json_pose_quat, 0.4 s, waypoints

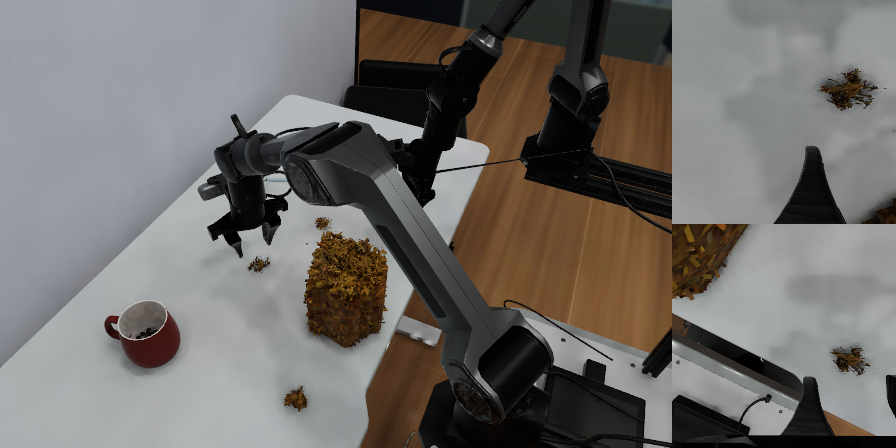R 224 -93 125, 10 11 -99, 45 -89 -5, 52. L 456 105 90, 4 -3 -100, -54 -84 1, 51. Camera 39 618 780, 31 -64 -71, -90 -43 0
{"right": {"position": [0.224, -0.093, 0.125], "rotation": [0.042, -0.971, -0.229, -0.060], "gripper": 0.052}, "left": {"position": [0.456, 0.105, 0.090], "rotation": [0.011, 0.960, -0.281, 0.022], "gripper": 0.051}}

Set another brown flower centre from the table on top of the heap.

{"right": {"position": [0.221, -0.120, 0.091], "rotation": [0.037, -0.981, -0.182, -0.056]}, "left": {"position": [0.463, 0.085, 0.080], "rotation": [0.005, 0.955, -0.296, 0.023], "gripper": 0.052}}
